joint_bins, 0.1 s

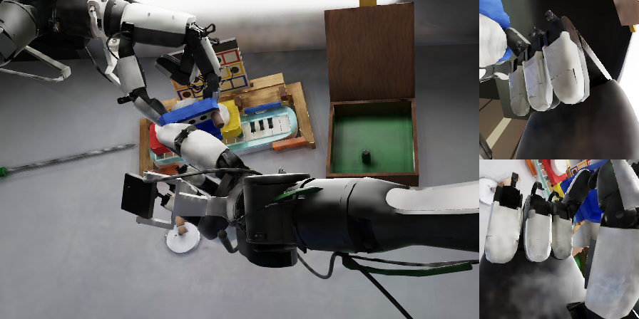R joints -23 -68 40 -54 -37 158, 397 72 218, 86 43 27, -21 -18 96, 10, tips 40 91 66, 42 55 72, 22 76 5, 36 77 -8, 48 76 -26. L joints 12 -92 129 95 -81 -61, 451 68 208, -86 -48 -20, 50 -86 -7, 42, tips 37 -100 66, 37 -31 69, 23 -70 6, 37 -68 -8, 51 -65 -21. Camera 6 -211 719, 56 29 -77, 20 -96 -22

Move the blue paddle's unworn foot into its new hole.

128 128 127 127 127 129 0 128 128 128 128 128 128 128 128 128 128 128 128 128 128 128 128 128 127 128 129 128 0 128 128 128 128 128 128 128 128 128 128 128 128 128 128 128
